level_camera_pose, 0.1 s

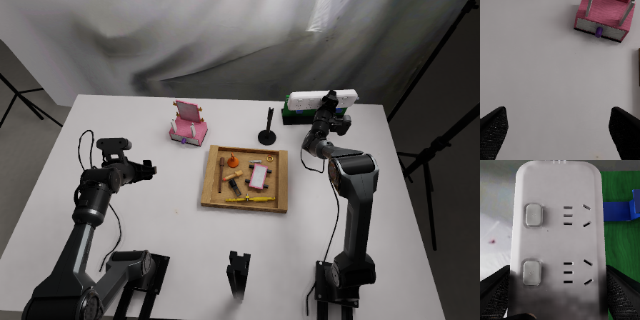R 331 754 698, 39 4 92, -6 100 -3, 71. L -312 703 390, -3 78 62, 100 0 5, 84. Camera 930, 0 86 51, 100 0 0
R583689424539504592494600497071 L422676348497578562600500505084

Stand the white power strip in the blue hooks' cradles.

R586690428543501590497600500030
